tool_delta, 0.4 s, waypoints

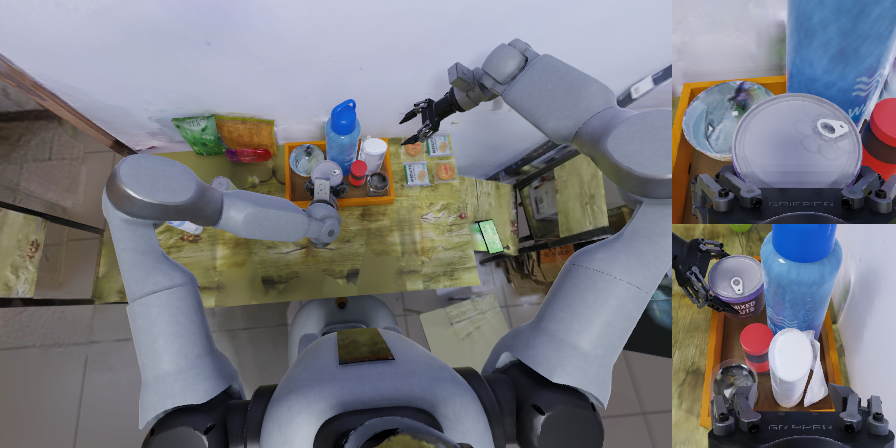R 201 723 471, -58 82 0, -1 0 100, 69. L -25 860 382, 3 71 71, 100 0 -5, 92. Camera 957, 0 97 26, 100 -1 0

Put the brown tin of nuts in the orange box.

R500500500500500500499 L480496525500500500474
